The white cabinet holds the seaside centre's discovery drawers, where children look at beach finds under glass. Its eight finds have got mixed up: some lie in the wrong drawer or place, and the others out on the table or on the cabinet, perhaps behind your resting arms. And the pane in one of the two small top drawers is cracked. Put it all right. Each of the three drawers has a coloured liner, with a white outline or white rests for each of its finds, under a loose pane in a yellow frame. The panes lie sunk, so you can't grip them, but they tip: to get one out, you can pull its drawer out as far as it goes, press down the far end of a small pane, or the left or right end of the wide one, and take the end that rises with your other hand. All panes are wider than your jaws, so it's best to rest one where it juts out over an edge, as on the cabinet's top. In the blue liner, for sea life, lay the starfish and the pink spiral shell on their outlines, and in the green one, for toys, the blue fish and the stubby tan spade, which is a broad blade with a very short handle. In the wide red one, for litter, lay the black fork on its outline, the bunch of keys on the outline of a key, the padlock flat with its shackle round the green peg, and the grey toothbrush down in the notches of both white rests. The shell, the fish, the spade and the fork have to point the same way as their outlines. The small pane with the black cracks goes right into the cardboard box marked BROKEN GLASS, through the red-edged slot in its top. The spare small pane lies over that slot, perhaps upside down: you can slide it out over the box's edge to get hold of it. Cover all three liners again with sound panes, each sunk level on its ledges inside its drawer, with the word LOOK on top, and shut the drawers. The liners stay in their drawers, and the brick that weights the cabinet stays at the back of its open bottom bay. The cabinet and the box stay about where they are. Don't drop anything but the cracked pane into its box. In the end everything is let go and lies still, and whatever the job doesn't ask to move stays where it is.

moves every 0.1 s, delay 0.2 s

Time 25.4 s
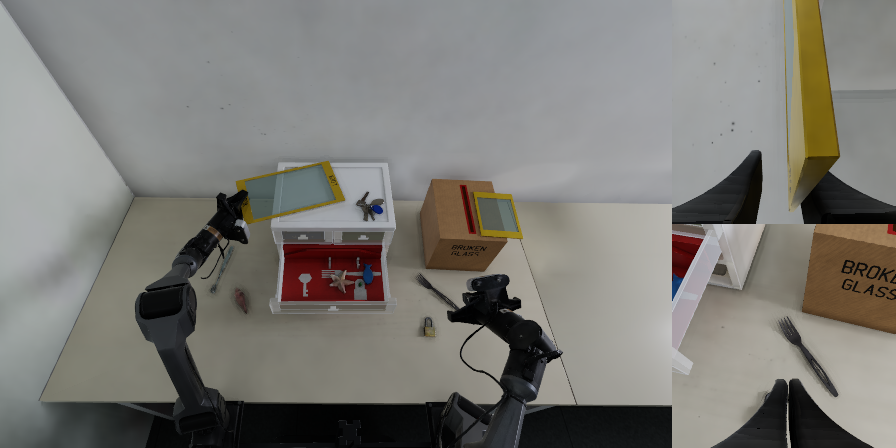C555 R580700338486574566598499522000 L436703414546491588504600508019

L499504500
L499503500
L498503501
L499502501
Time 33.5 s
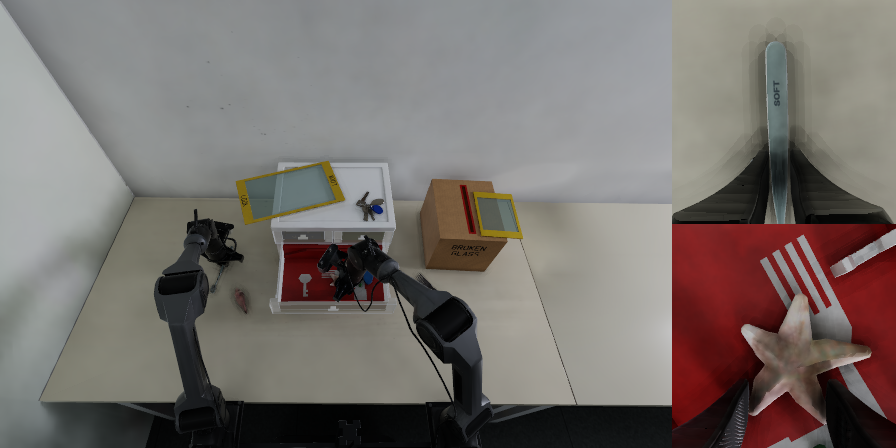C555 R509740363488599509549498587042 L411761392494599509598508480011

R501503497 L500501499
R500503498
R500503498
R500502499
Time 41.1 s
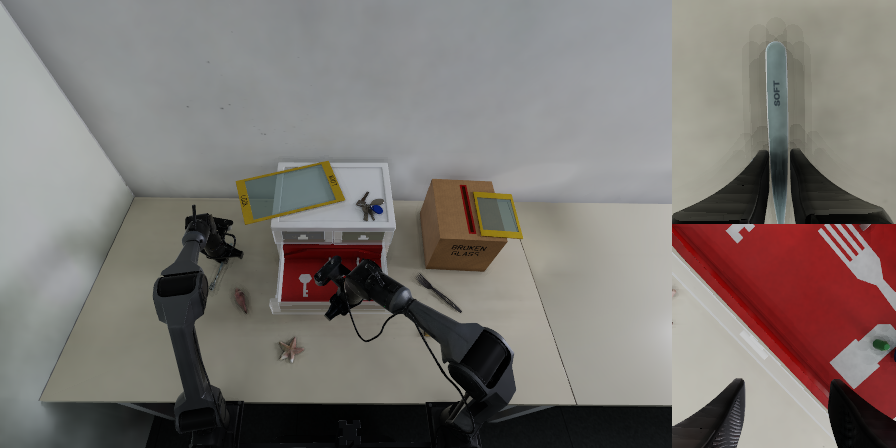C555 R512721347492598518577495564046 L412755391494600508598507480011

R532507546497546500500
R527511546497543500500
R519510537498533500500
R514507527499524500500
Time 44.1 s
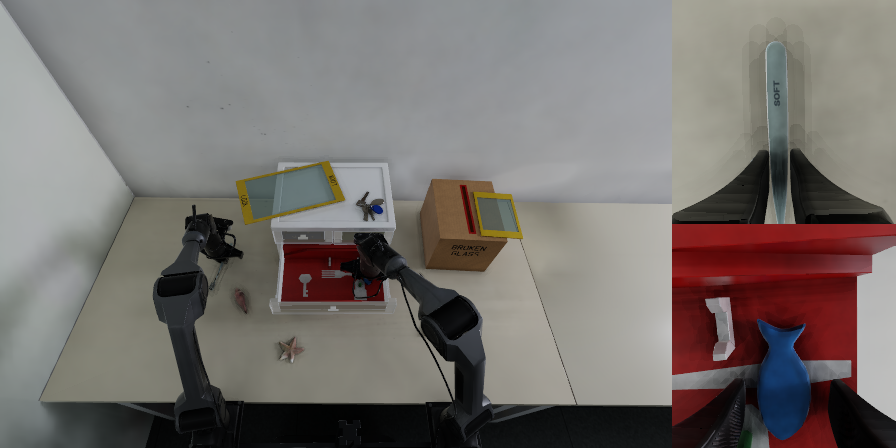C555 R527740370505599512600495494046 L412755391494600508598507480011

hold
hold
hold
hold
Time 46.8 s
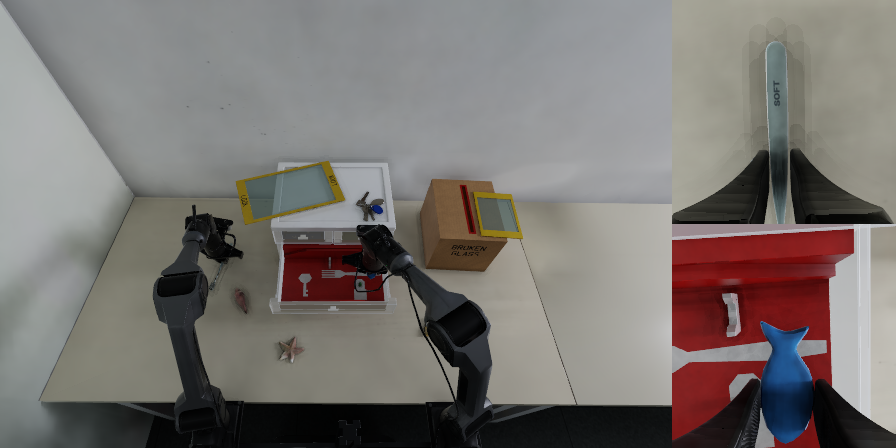C555 R528728369506599514600495494029 L412755391494600508598507480011

R495482504504499504490
R495482504504499503490
R497485504504500503490
R498490502503500502490
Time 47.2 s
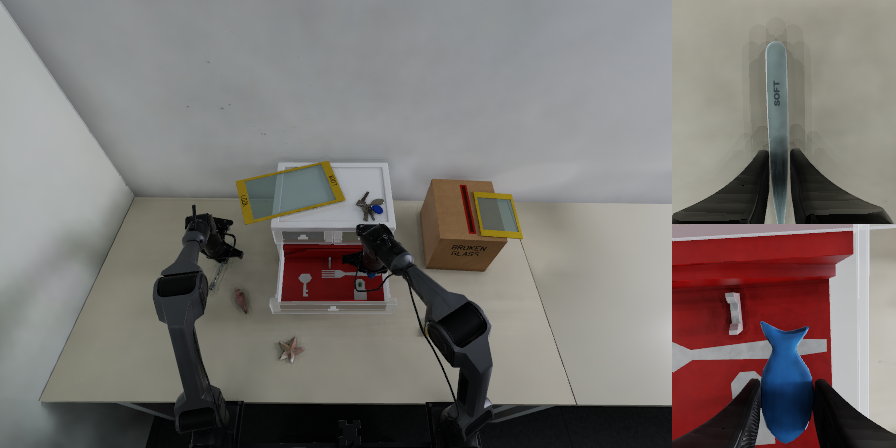C555 R527726370504599515600497495029 L412755391494600508598507480011

R499496501
hold
hold
hold
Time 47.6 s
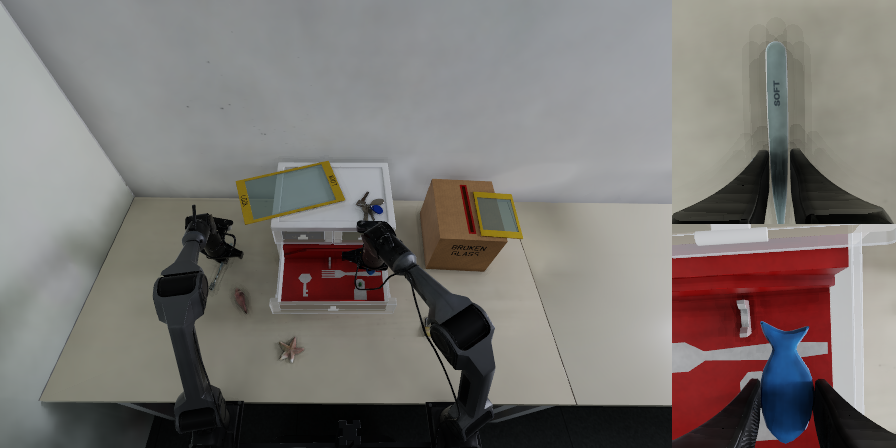C555 R527724370503598517600498495029 L412755391494600508598507480011

R500499486501498500490
R499497473502495501490
R502495451504492502490
R502494436507488503490
R504496427510485506490
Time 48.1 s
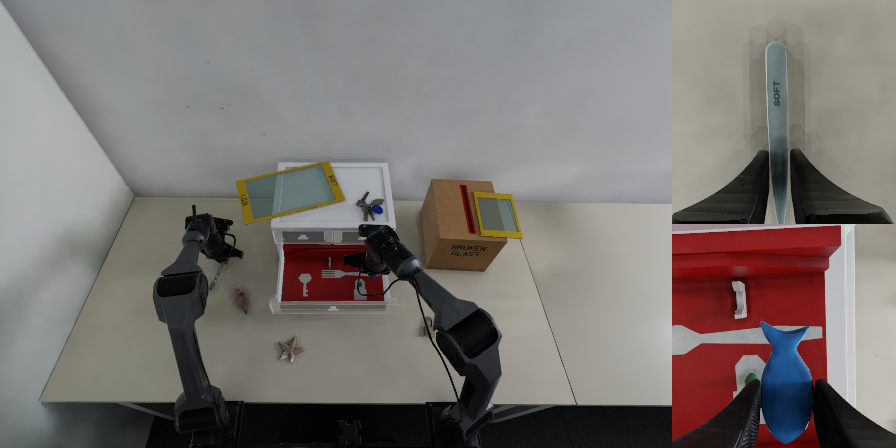C555 R528722362501598518600499498029 L412755391494600508598507480011

R505497426512483508490
R504515433510483507490
R503532440507483504490
R502555457500486498490
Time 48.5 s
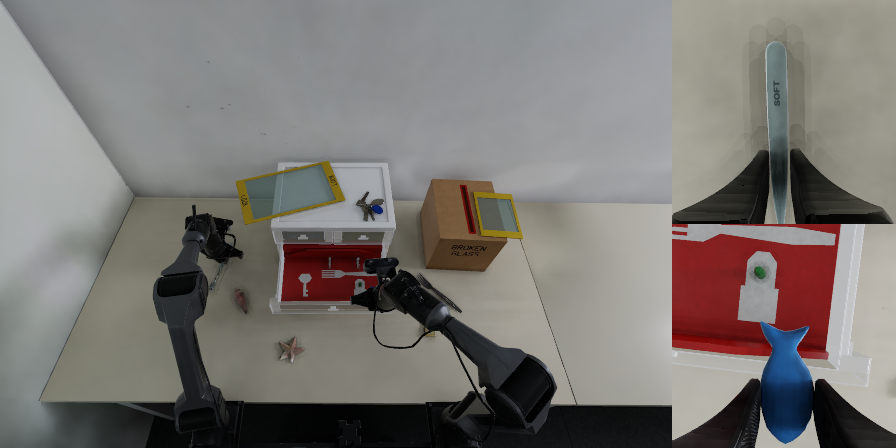C555 R530720336489595528598506517029 L412755391494600508598507480011

R501568470495489493490
R500574481491492489490
R500578484489493487490
R501567488491495490490
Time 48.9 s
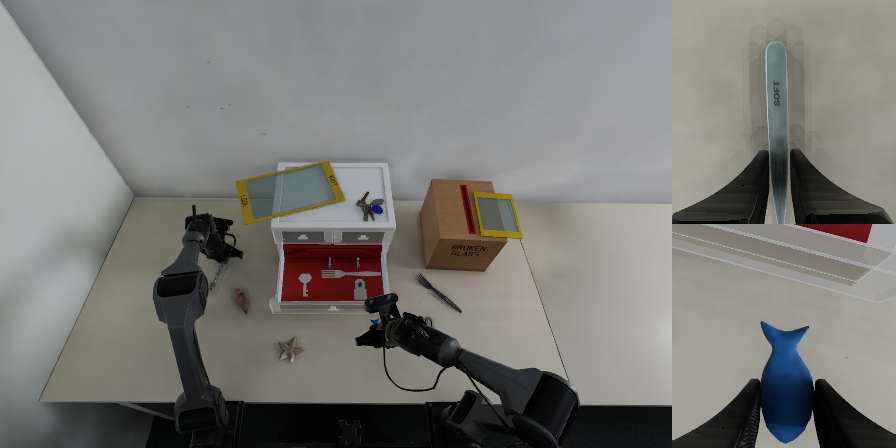C555 R531739324491597523596502530029 L412755391494600508598507480011

R501556492494496493490
R501538495497498496490
R500526497
R501516497
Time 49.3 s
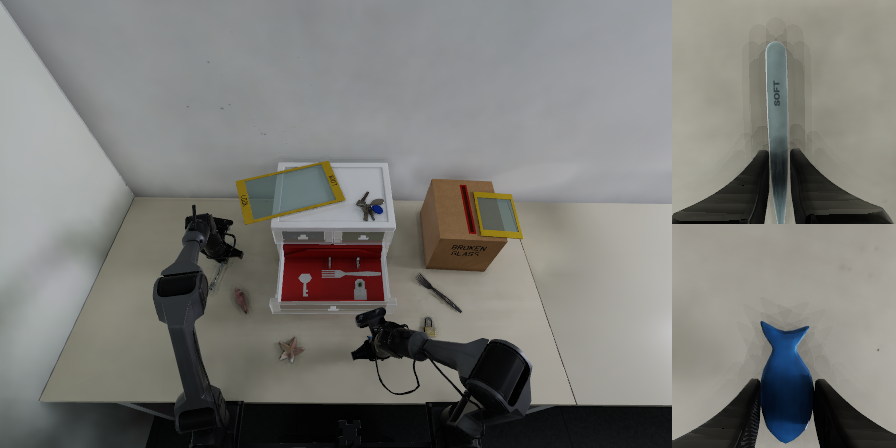C555 R531758321499599514594496533029 L412755391494600508598507480011

R502510496
R503508495
R503507495
R503507495499498499514
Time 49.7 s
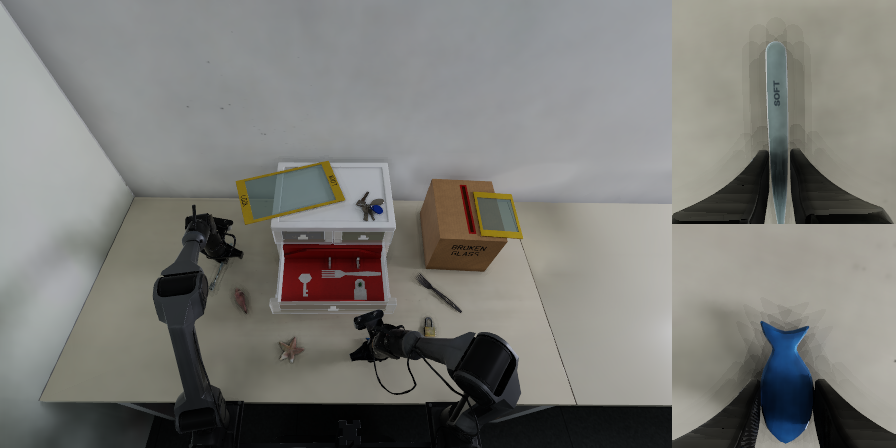C555 R531760322499599514594496533029 L412755391494600508598507480011

R503507495499498499511
R502505496499499499509
R501503498
hold
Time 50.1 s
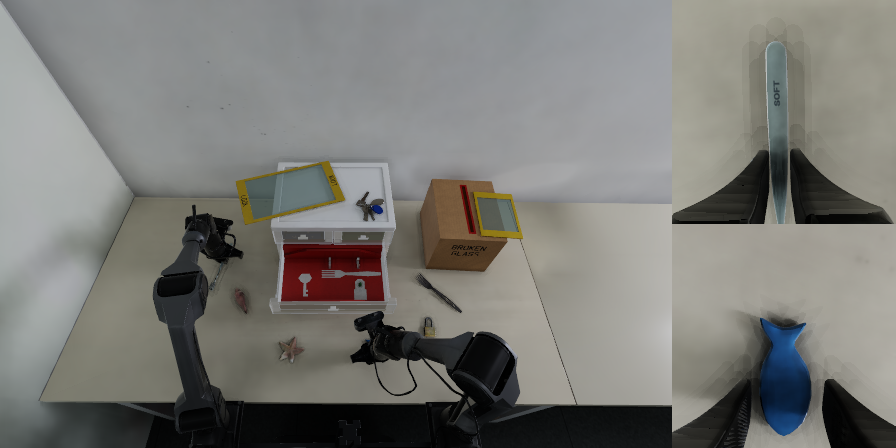C555 R531761321500599514594496534039 L412755391494600508598507480011

hold
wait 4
R501489499 L499499486497499499490
R501478498 L497499471494498499490
R508466501501501502500 L497492452493498500490
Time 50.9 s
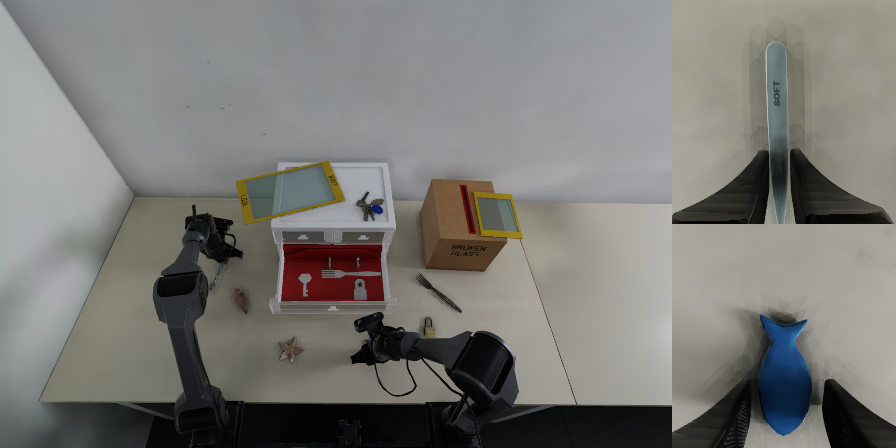C555 R531762321500599514594496534039 L412755390495600507598507480011

R516459505502503503500 L497484441493499501490
R536465515501508503500 L499461451501507507490
R554475522499513501500 L500442466508514513490
R568486525496517499500 L506428487516521518490
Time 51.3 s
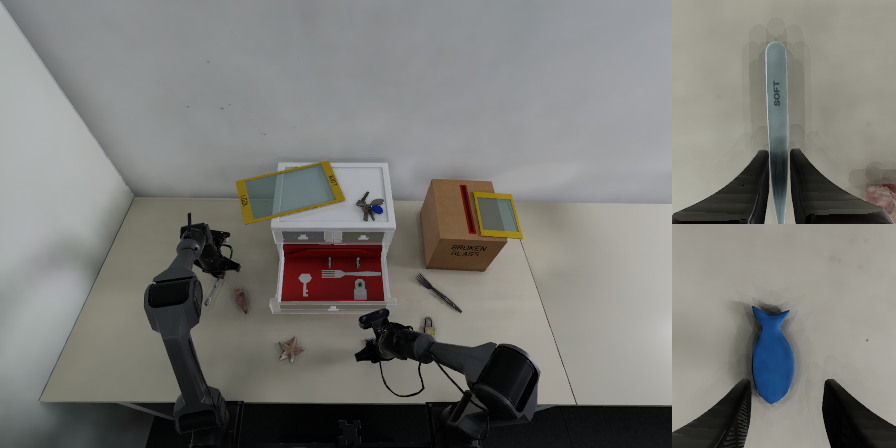C555 R536751322498599515595497531039 L412750372494600499598506480011

R573493524493519498500 L513424500520526520490
R569495522492518500500 L535439507518531518490
R562495521493517501500 L553455509514534515490
R544496517495512502505 L569477510508534511490
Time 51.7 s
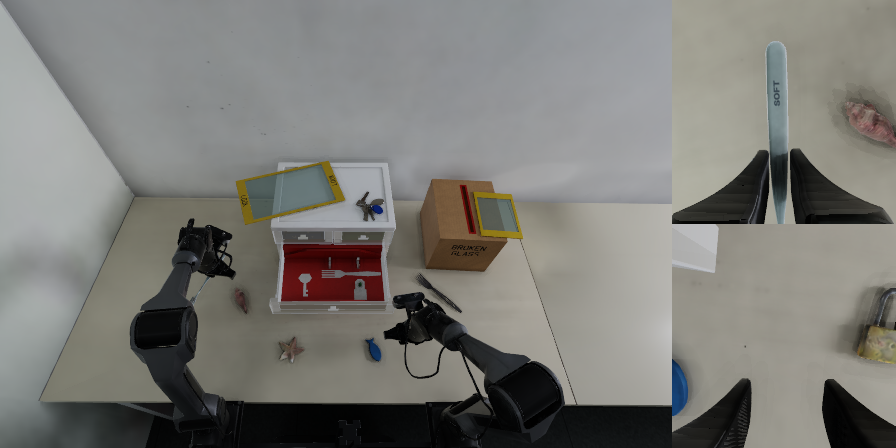C555 R560748330503600509599496510039 L416726369477595522586531458011

R529496513497508502505 L578491511505533508490
R514497507499504502500 L581498511504531507490
R506497504 L582500512504530506490
R502497503 L583500514505528505490
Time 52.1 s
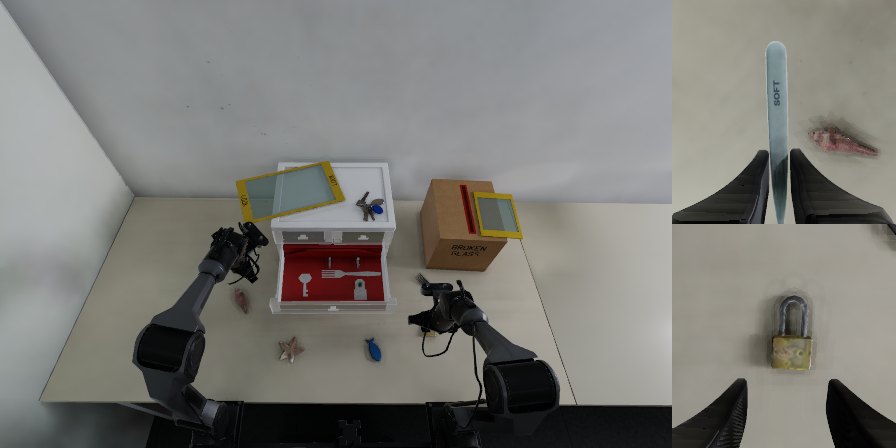C555 R572748335502600505600498499044 L440721370478590537560542432011

R500497503 L584500515506527504490
R500497503 L585500515507525504490
R500497503 L585500514508524503490
R500497502 L586500513508523502490
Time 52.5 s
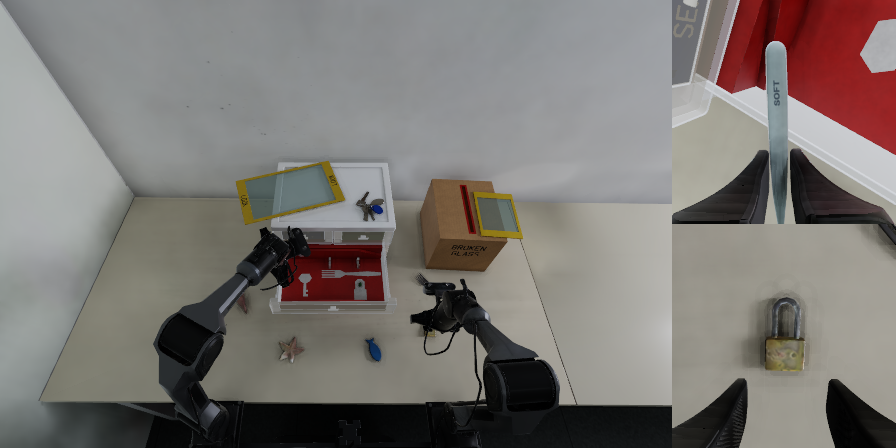C555 R573748335502600505600498498044 L467722373486588546533548419011

L586499513509522501490
L584499512510520501490
L582499512510518500490
L567504510509514499490
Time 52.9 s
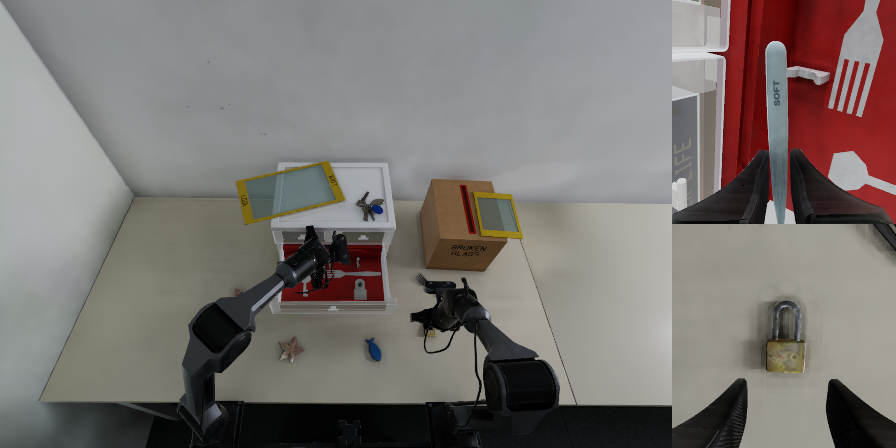C555 R573747335501600505600499498044 L494723376497583555512555417011

L552510508508511499490
L531515506505506499490
L517518505503503498490
L509512504
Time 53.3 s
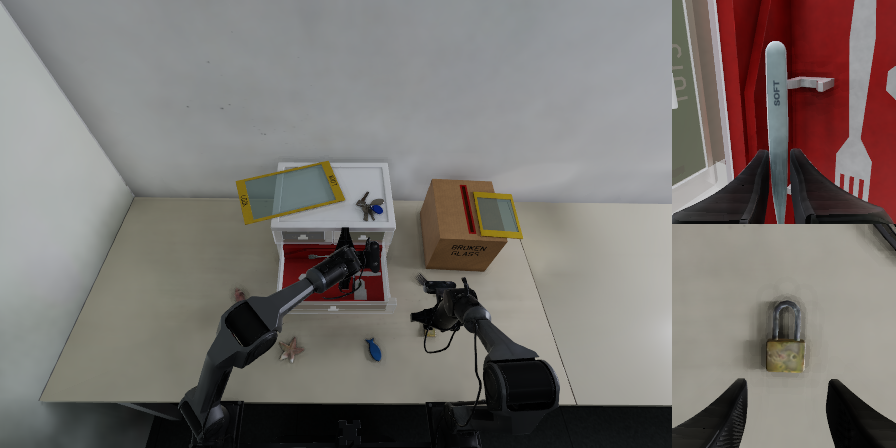C555 R573747335501600505600499498044 L511727377504579561500561421011

L506506502
L504503501
L503503501
L503502501
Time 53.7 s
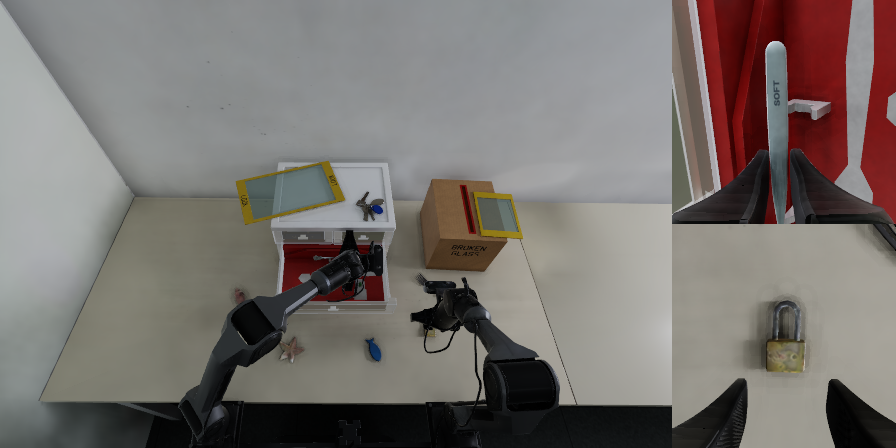C555 R573747335501600505600499498044 L513729378506578562500562422011

L503502501
L502502501
L502502500
hold
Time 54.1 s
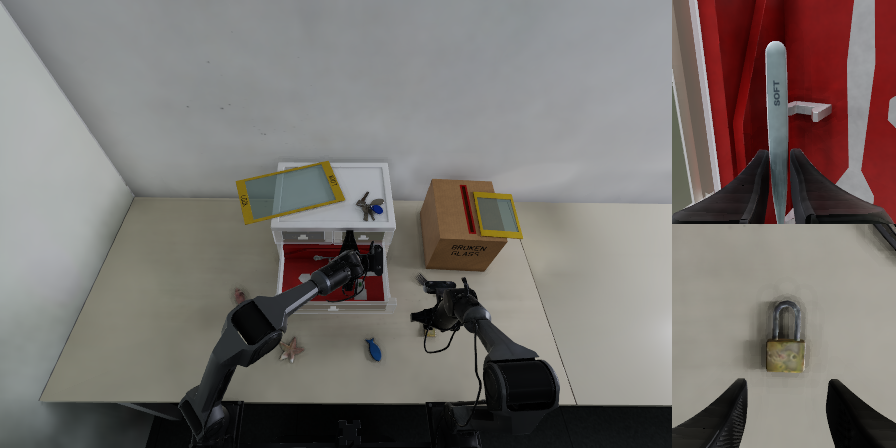C555 R573747335501600505600499498044 L513730378506578562501563422011

hold
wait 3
R499511500 L500507500
R499522501500501500500 L500514501
R498534501 L499517502
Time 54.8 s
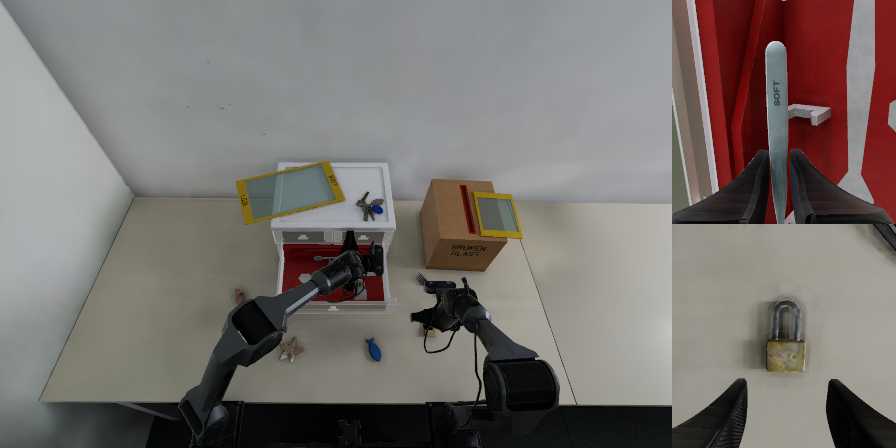C555 R573748335501600505600499498044 L513730378507578563501563422011

R498541500499502500500 L499516502
R498535500 L499513502
R499527500 L499510502
R498516499 L499506502
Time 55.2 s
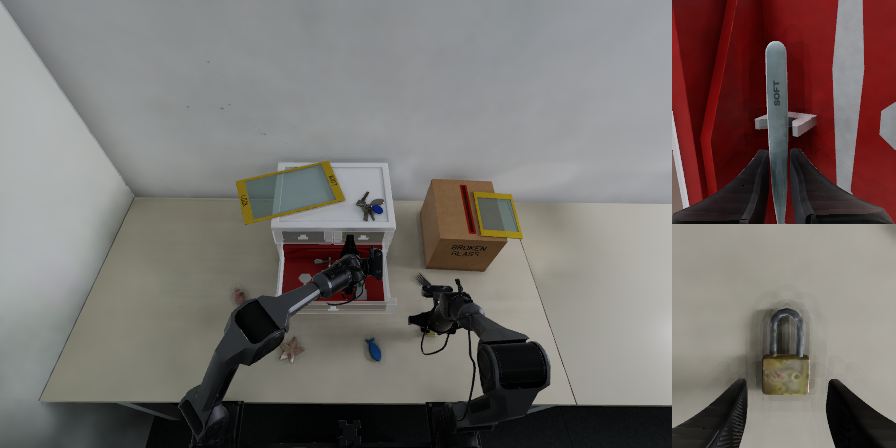C555 R573759336501600503600499496044 L513736378507578562500562422011

R498509498 L498505501
R499505497 L498505500
R499504497 L498505500
R499504496 L497505500499500501514
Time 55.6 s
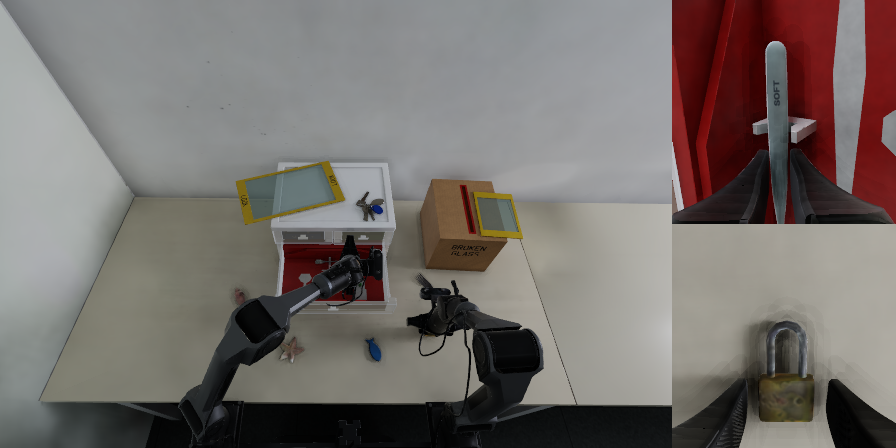C555 R573761337501600504600499495044 L514736379507577563501563423011

R499503497 L498504500499500501511
R499502498 L498504500499500501507
hold
hold
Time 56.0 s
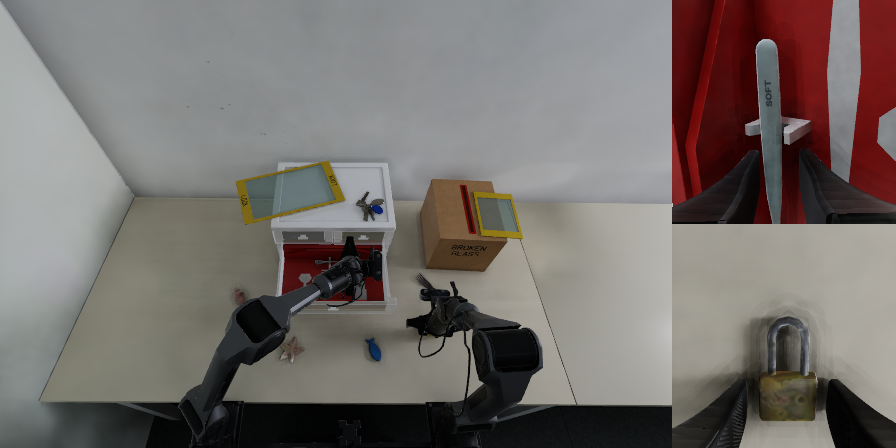C555 R572762336501600503600499495044 L514737378507578563500563422021

hold
hold
hold
hold
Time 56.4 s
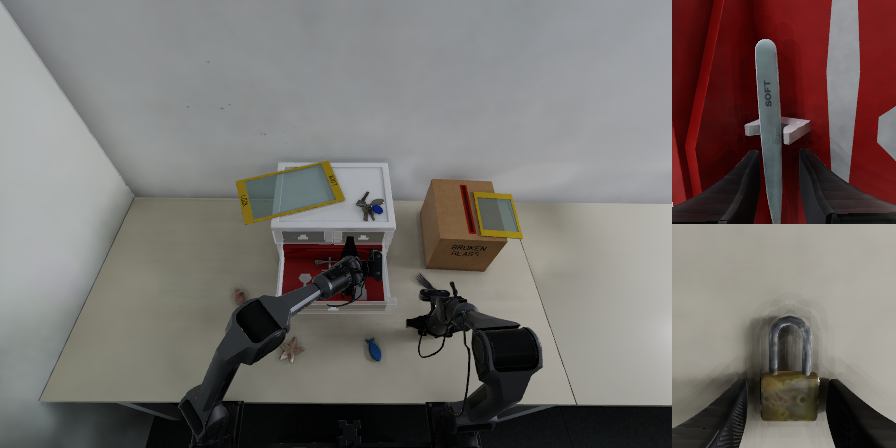C555 R572762336501600504600499495044 L514737378507578563500563422021

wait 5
R500499500500500500460 L500488496
R500500500500500500460 L500477491
R500500500500500500470 L499454484502504499500
R500500500500500500470 L501432479506509496500
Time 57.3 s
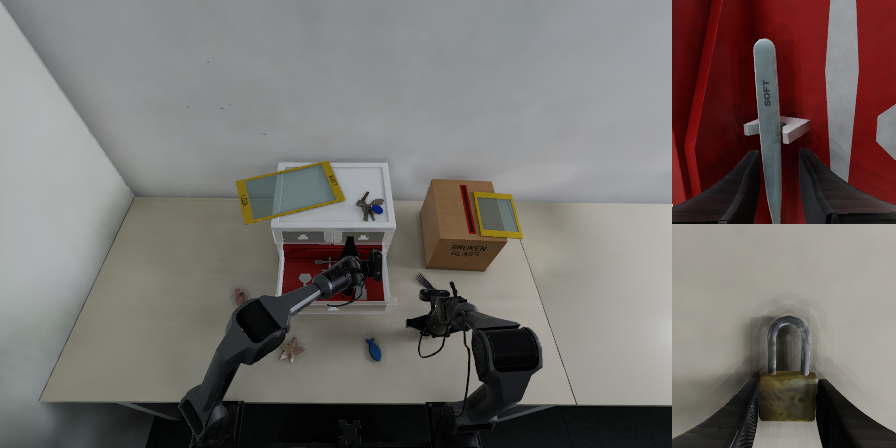C555 R572762336501600504600499496031 L513737378506578562499562421021

R500500500500500500470 L498430474511516492500
L492442471514520491500
L469461480516520491500
L450472491519518491500
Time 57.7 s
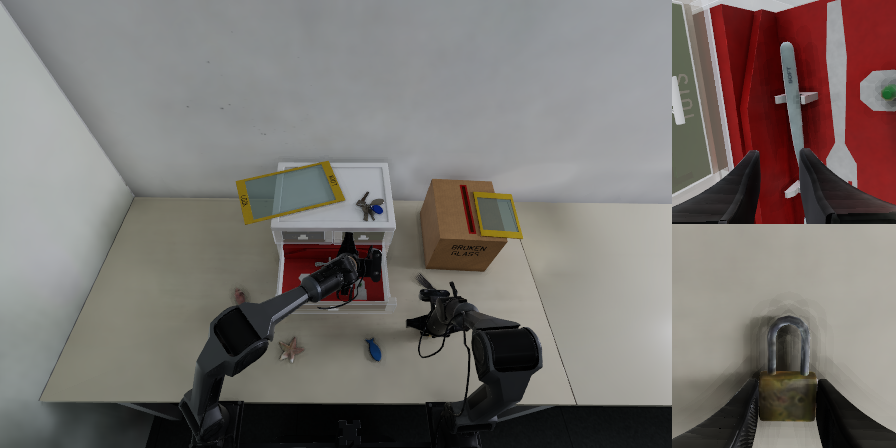C555 R572762336501600504600499496031 L511719370518574565493567426021

R500492500 L433479505520512491500
R500484500 L426484512520507492500
R500480500 L426485514521503493500
R500478502 L426486513521501493500
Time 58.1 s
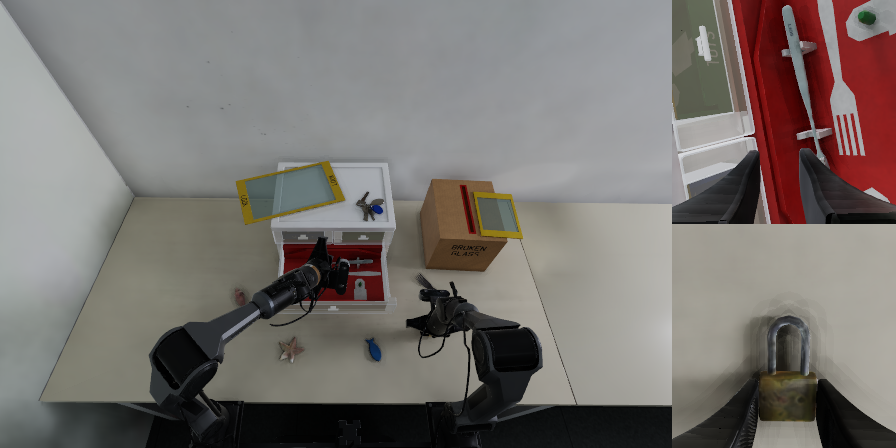C555 R572762335501600503600499496031 L490715369534560573489579440021

R500483504 L426486513522499494500
R500488505 L426487513523497496500
R500492505 L425486513523493496500
R500493506 L424485512523492496500
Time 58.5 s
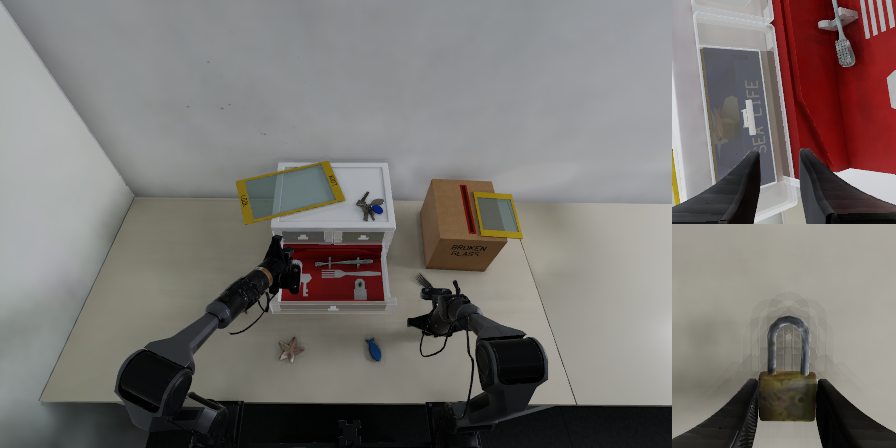C555 R572758334501600502600499496031 L463715374535542584495590457021

R500493506 L427482515524493497500
R500493506 L430482519525494498500
R500494505 L452480525525500499500
R500497503 L471476530525504500500
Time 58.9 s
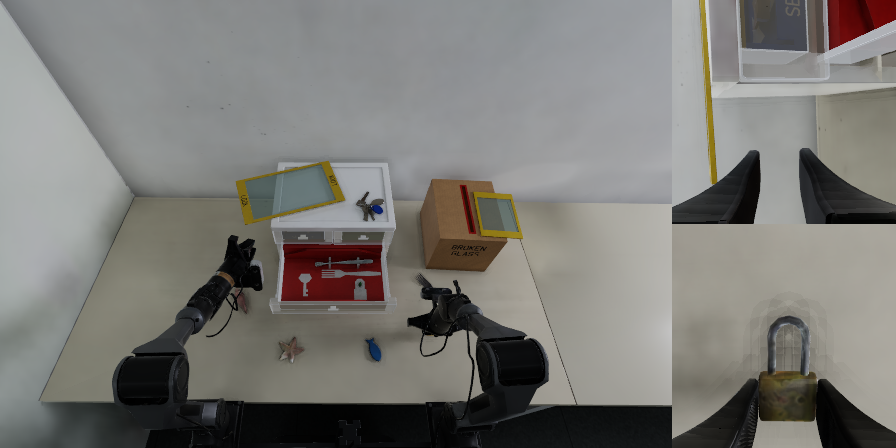C555 R572757335501600503600499496031 L437712380526520595502598479021

L489473528521506501500
L498474523518507501500
L501481512512505501500
L502488505507503500500
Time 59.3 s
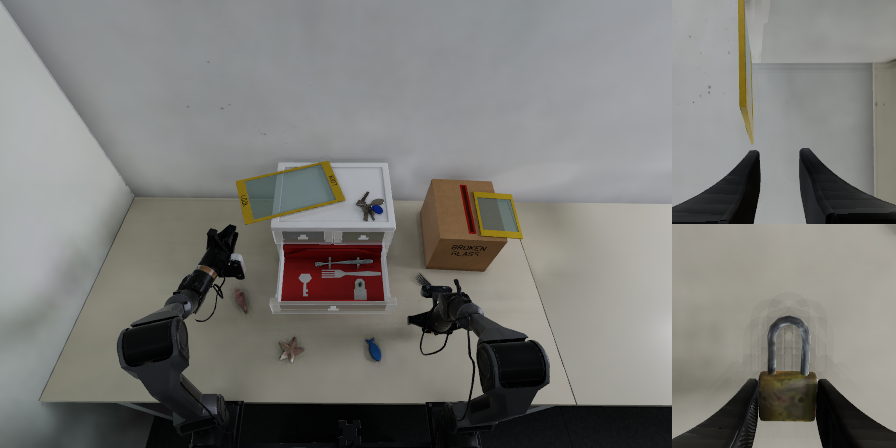C555 R572756336501600504600499496031 L430708390529499596502600500021

L502491500504502500500
L501492500503502500500
L501492500503501500500
L501492499503501500500
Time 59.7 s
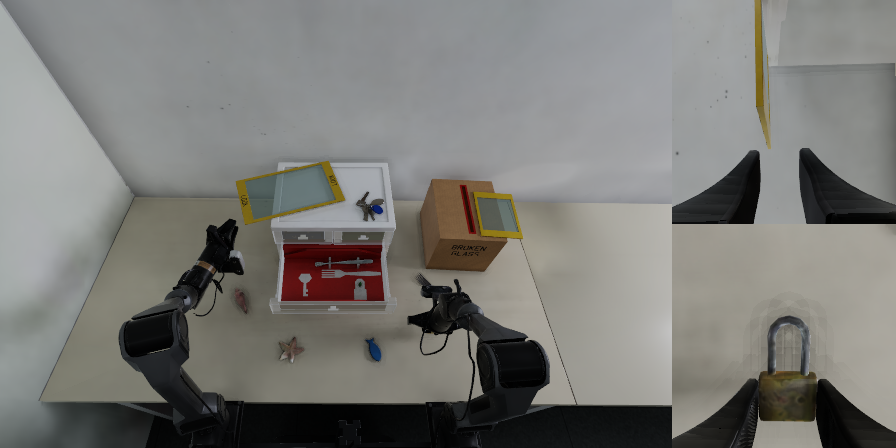C555 R572756336501600504600499496031 L430707391531496595501600504021

L501494499
L500495500
L500497500
L500498500
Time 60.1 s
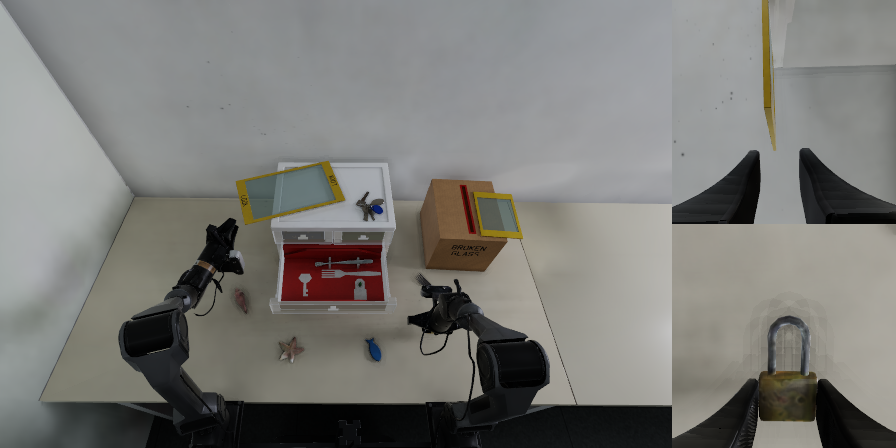C555 R572756336501600504600499496031 L430706391532494595502600506021

hold
hold
R492488500503499501490
R484477500506497501490
R470457500510495502490
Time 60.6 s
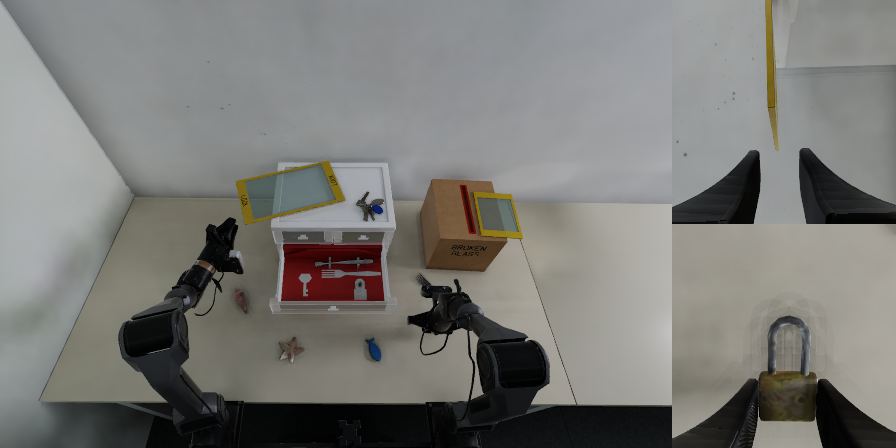C555 R572755336501600505600499496031 L430705392532494595501600506021

R460444500513494504490
R455435500514494505490
R454434500513494506490
R448442508507495504490
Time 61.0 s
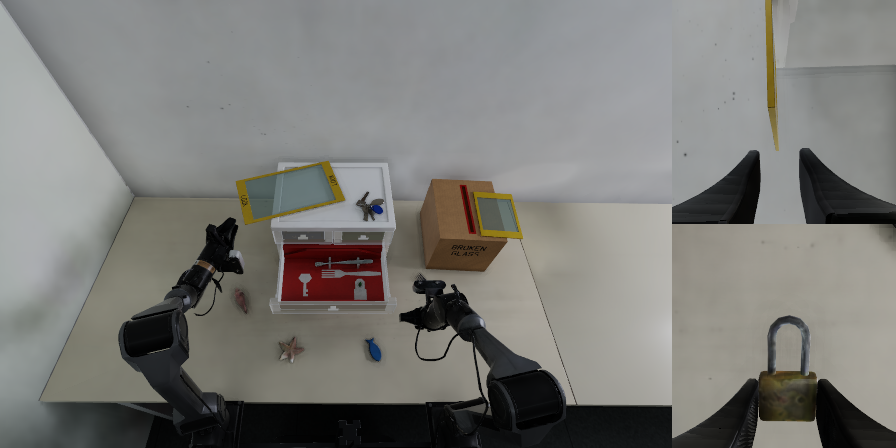C555 R560738336496598518600503504031 L430705392532494595501600506021

R443451516502496503490
R438472528495499499490
R437493536489502495490
R442509539488505493490
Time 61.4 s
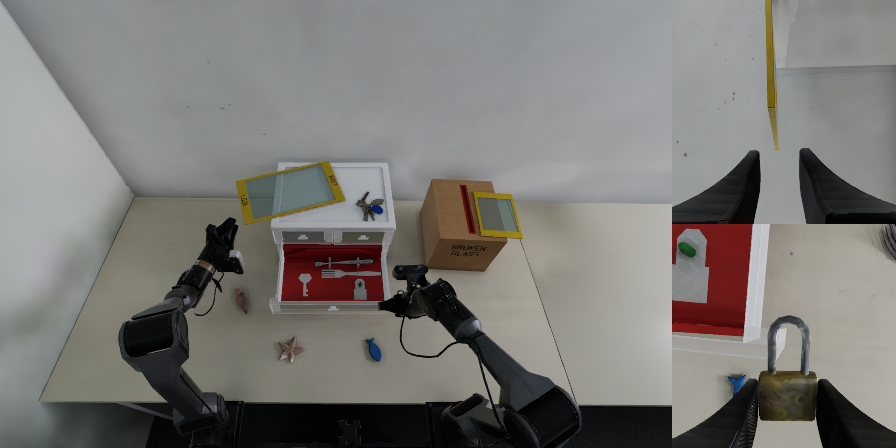C555 R541719342490597524599508511031 L430705392532494595501600506021

R449515537490506493490
R466524521493505494490
R480532506494504495490
R492533496496503496490
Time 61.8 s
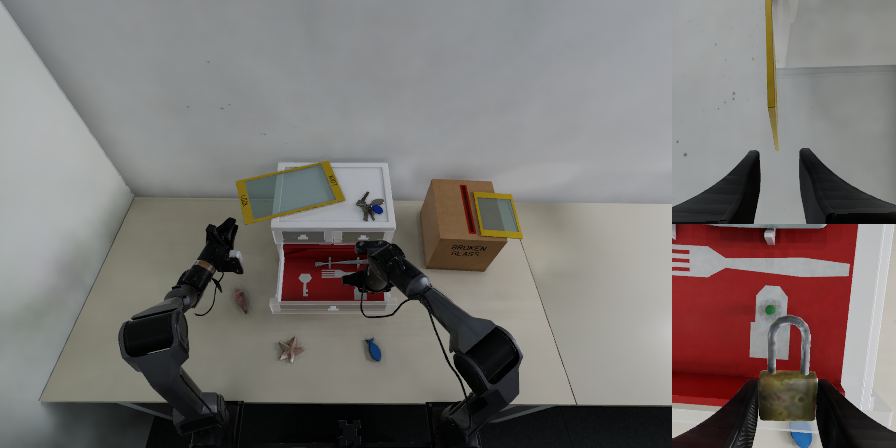C555 R522723355496599513600503506031 L430705392532494595501600506021

R497529493497502497490
R499520496
R500513498
R500509500
